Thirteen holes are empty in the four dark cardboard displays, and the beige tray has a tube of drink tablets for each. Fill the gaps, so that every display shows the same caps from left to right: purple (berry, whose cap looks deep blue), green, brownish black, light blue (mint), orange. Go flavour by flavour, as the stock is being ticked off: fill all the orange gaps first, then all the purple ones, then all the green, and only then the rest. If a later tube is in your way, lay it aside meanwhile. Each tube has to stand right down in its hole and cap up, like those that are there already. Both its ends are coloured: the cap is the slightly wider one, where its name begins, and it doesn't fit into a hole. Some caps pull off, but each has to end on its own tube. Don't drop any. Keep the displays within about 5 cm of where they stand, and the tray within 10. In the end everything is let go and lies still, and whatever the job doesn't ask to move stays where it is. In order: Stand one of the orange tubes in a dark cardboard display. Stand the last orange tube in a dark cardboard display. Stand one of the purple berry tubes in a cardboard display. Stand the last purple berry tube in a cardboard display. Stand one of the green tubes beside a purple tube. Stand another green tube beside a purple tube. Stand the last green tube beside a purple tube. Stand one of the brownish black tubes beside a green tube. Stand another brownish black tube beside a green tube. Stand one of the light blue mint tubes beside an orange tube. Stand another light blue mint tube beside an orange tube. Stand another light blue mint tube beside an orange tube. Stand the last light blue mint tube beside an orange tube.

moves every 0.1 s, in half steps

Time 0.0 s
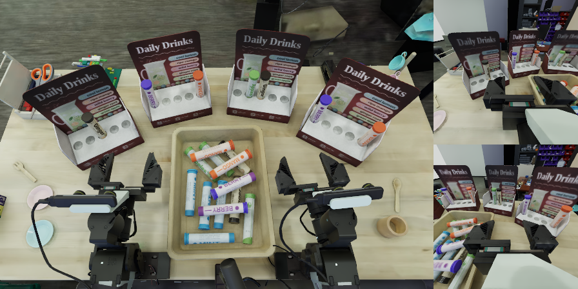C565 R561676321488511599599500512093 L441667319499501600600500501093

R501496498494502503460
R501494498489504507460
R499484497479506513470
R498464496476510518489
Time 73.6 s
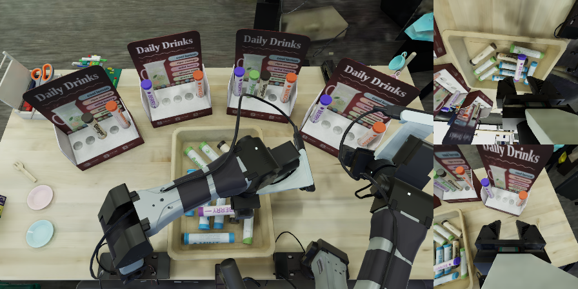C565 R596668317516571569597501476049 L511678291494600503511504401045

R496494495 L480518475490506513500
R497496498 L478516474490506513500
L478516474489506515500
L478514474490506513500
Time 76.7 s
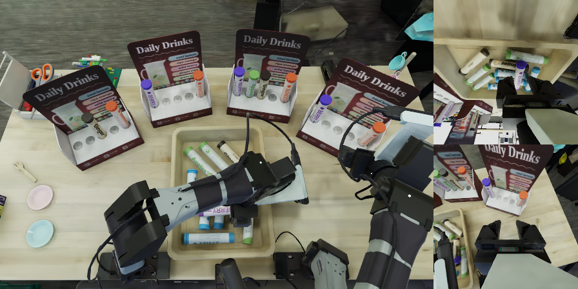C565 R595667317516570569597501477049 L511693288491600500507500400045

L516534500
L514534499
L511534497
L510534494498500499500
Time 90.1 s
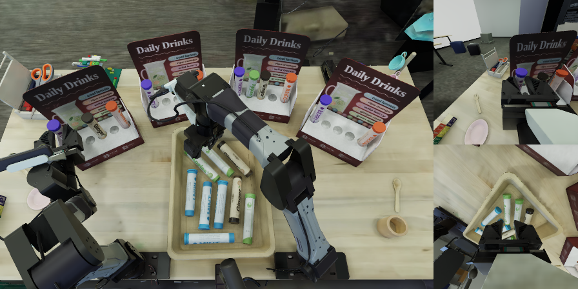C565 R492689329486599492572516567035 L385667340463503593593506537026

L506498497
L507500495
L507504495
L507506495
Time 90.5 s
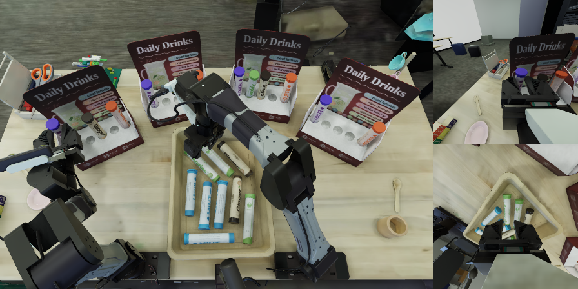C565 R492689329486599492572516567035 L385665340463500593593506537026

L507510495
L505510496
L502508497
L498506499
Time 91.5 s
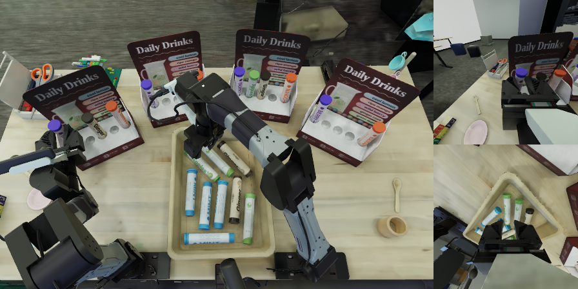C565 R492689329486599492573516567035 L386666340463500593593506536026

R479550509 L500506500
R467570513 L499510502497500498490
R471564514 L497508501
R471576514 L497508501
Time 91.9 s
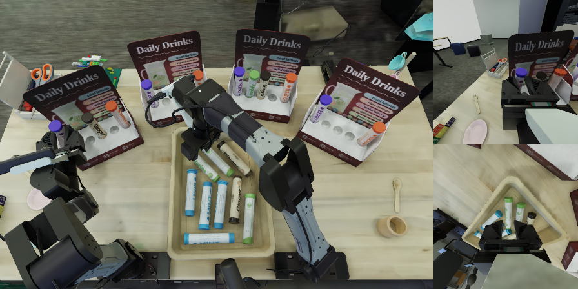C565 R488693330485599493572516568035 L386667340463501593593506536026

R477584512 L497510501
R481580510495500497500 L497512501
R484576507495500497500 L497512501497500498490
R484568507 L499510502
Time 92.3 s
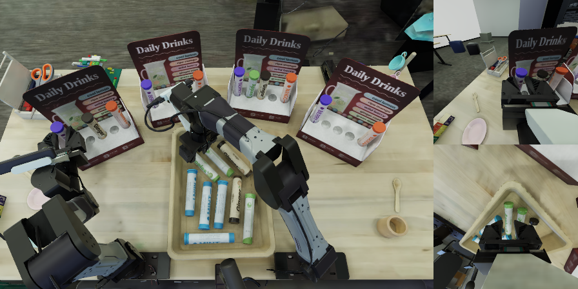C565 R486700331485599493572516568035 L386669340464503593593505536026

R488558505 L497506501
R489556503495500497500 L495514504497500498490
R490554501493500496500 L495516504495500497490
R493552500494500494500 L495512504
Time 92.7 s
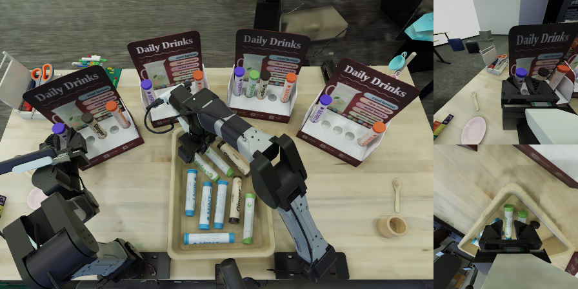C565 R485703331484599493571516568035 L386672340464506593593504536026

R494546499494500494500 L494510506
R495538501 L493514508497500498490
R496532502 L492514509497500498490
R495532504 L492508509497500498490
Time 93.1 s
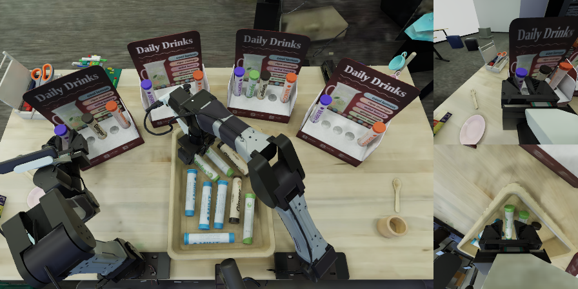C565 R485705331485599492571516568035 L386675340464508593593503536026

R495532504 L492504509
R495528504 L492500509
R498516503 L493498508
R498502503 L493496508
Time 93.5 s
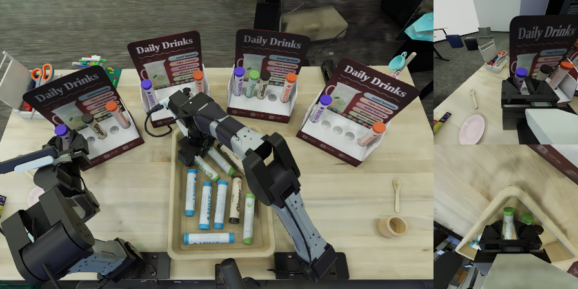C565 R485709331487599490572516568035 L385676340464509593593503536026

R498494503 L493496508
R498494503 L493496508
R499496502 L493496508
L494498506
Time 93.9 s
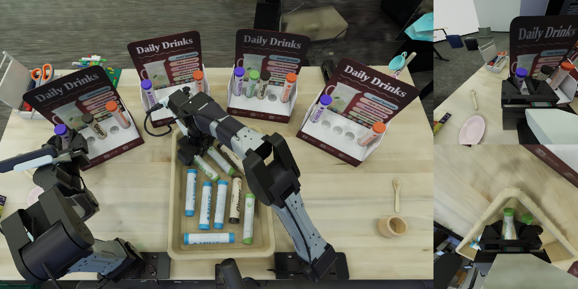C565 R484709331487599491572516568035 L385675341464509593593503536026

L496500502
hold
hold
hold
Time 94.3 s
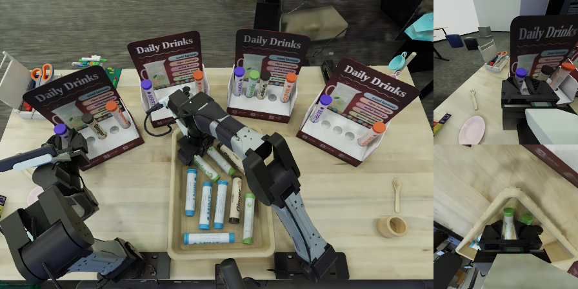C565 R484709331487599491572516568035 L385675341464509593593503536026

hold
hold
R501498498500502500475 L500498500500498500514
R501500498500500500475 L500498500500498500514
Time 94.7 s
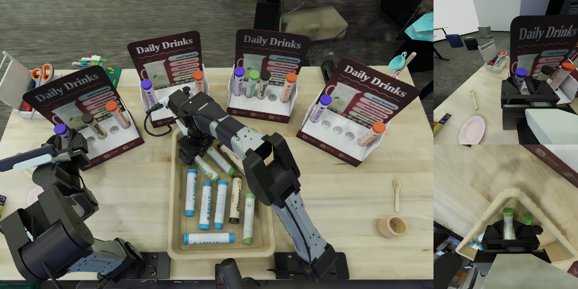C565 R484709331487599491572516568027 L384675341463509593593503536033

R501500498500500500484 L498498499500500500511
R501498498499500502484
R501500498499500502484 L503502499
L503502499
R501474503 L510506487497502498500
R500448504501500503490 L516510472495502497500
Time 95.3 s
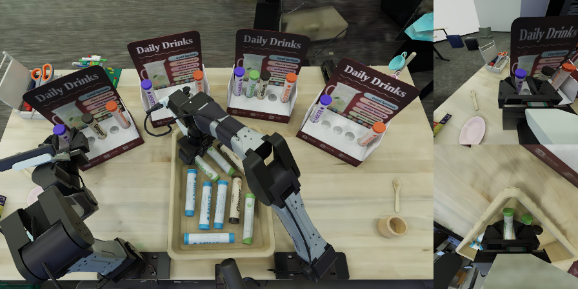C565 R484708331487599491572516568027 L384675341463509593593503537038

R504420509508502502490 L522512466492502498500
R507402511515504502490 L525516461490504497500
R517404507517506498490 L520522465489502496500
R519410507525514496490 L518526464485502494500
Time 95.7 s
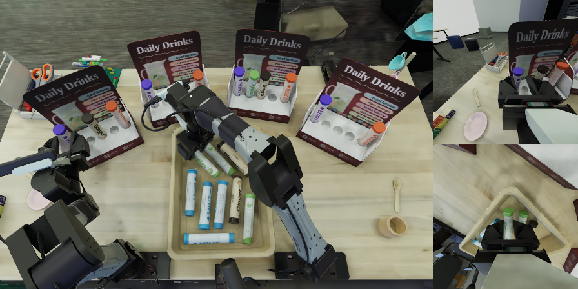C565 R485699333487599496573512567027 L387673337464509593593505536038

R514420508535518499490 L521530464483502490500
R501426510541520501490 L518522462481502489512
R486428520546520504490 L517518463479502488512
R466428543553522508490 L519524460474502485506
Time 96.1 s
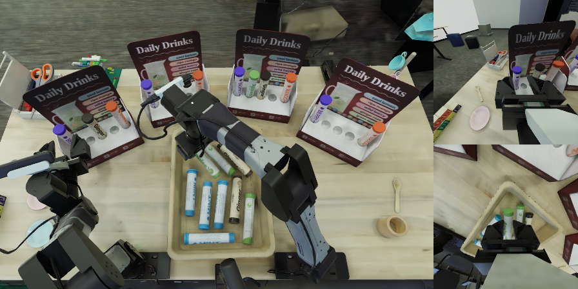C565 R486691331489599512578501563027 L389670332463514592593506536049

R462430559557522510490 L520528458471500483500
R459430567558524511490 L518528457467500481500
R458428573560524512490 L517528454464498479500
R455420573561522514490 L515530453461496475500
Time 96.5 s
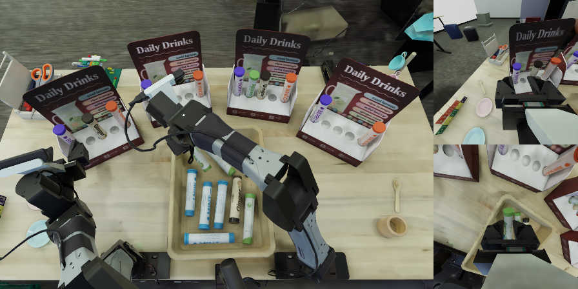C565 R480686336489593535582488556027 L390668327463525589593506537049

R454412572564522516490 L515530453459494472500
R456400569566522517490 L512524451455492470500
R456388565566524517490 L509516448454490469500
R455380557567524520490 L509510445451488469500
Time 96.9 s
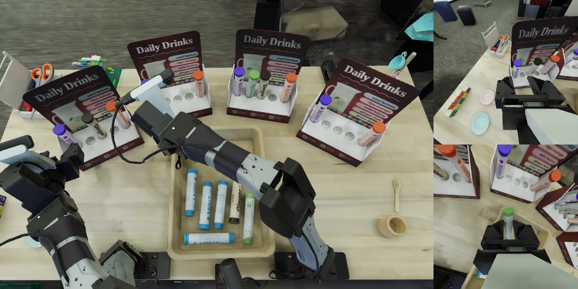C565 R473680342490582557586478547027 L390663323464543583592503539049

R457374551569526521490 L512510440451488469500
R458370540568524526490 L515518442454488471500
R465370533569524528490 L517526443457490471500
R479372525565520535490 L517534450464492475500
